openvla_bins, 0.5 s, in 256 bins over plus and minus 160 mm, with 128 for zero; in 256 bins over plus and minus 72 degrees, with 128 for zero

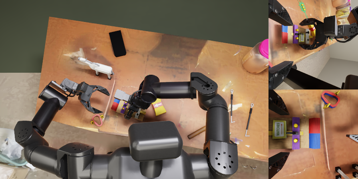R -32 110 1323, -25 22 94, 35 -89 30, 103. L -149 84 1224, 81 44 39, -34 89 -31, 99. Camera 1315, 1 -32 -95

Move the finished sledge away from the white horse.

127 130 135 128 128 128 255 128 128 128 128 128 128 247
